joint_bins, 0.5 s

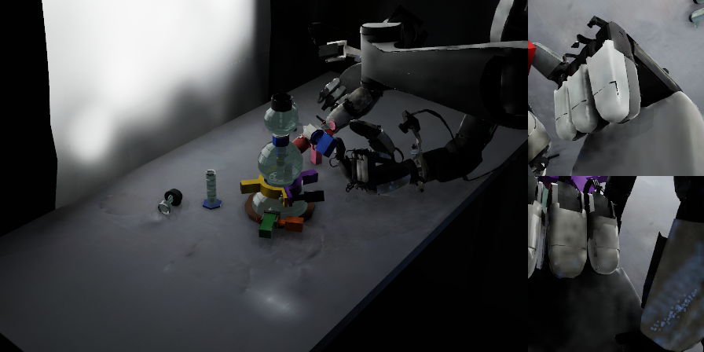R joints -70 -83 71 -4 57 130, 406 -75 121, 96 -1 28, -14 -89 44, 30, tips 43 101 69, 46 45 74, 27 74 5, 40 74 -9, 51 73 -27. L joints 11 -134 111 36 71 79, 444 -73 129, -32 67 -67, 56 -44 -71, 16, tips 36 -94 67, 35 -51 69, 12 -75 5, 24 -76 -10, 38 -77 -26. Camera -248 942 737, 56 -66 -51, -76 -65 0

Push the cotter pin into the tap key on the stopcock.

135 129 134 123 120 139 92 128 128 128 128 128 128 128 128 128 128 128 128 128 128 128 128 128 128 128 128 128 0 128 128 128 128 128 128 128 128 128 128 128 128 128 128 128
